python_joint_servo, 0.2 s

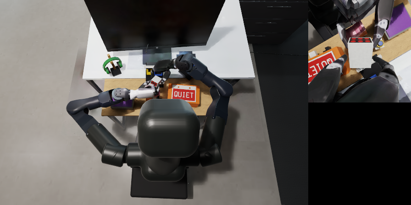R joints -77 -33 50 8 7 -1 51, 424 12 240, -34 22 -92, 51 86 2, 55, tips 17 84 174, 17 152 187, 0 92 117, -19 97 119, -36 103 117. L joints -59 55 -64 -28 110 -5 16, 398 30 248, 84 -50 -22, -51 -86 0, 43, tips -4 89 165, -3 149 176, 10 97 113, 24 100 112, 41 104 109. Camera -16 19 1138, 31 1 -95, 0 -100 -1
right.servo_j([-1.336, -0.577, 0.876, 0.146, 0.122, -0.022, 0.883])
right.gripper.move(0.055)
right.move_thumb(0.017, 0.084, 0.174)
right.move_index(0.017, 0.152, 0.187)
right.move_middle(0.000, 0.092, 0.117)
right.move_ring(-0.019, 0.097, 0.119)
right.move_little(-0.036, 0.103, 0.117)
left.servo_j([-1.025, 0.964, -1.119, -0.492, 1.923, -0.096, 0.272])
left.gripper.move(0.043)
left.move_thumb(-0.004, 0.089, 0.165)
left.move_index(-0.003, 0.149, 0.176)
left.move_middle(0.010, 0.097, 0.113)
left.move_ring(0.024, 0.100, 0.112)
left.move_little(0.041, 0.104, 0.109)

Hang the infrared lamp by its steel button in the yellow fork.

right.gripper.move(0.061)
left.servo_j([-1.027, 0.962, -1.120, -0.495, 1.922, -0.097, 0.275])
left.gripper.move(0.000)
